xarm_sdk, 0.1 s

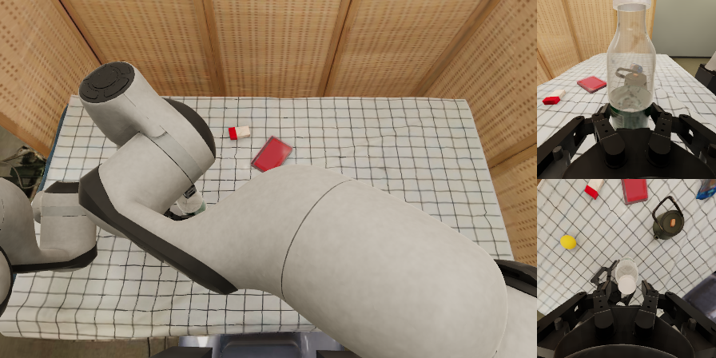R 458 204 242, 0 0 -100, -68 -73 0, 52. L 455 212 92, 16 -93 -34, -99 -17 0, 63. Camera 218 11 858, 38 -1 -92, 3 -100 2
right.set_servo_cartesian([457.8, 204.2, 241.7, -180.0, -0.2, -42.7])
right.set_gripper_position(518)
left.set_servo_cartesian([454.9, 211.6, 91.8, -179.5, -70.1, -80.8])
left.set_gripper_position(628)

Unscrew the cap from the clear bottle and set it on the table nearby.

right.set_servo_cartesian([457.4, 204.3, 235.3, -179.9, -0.2, -42.6])
right.set_gripper_position(519)
left.set_gripper_position(630)
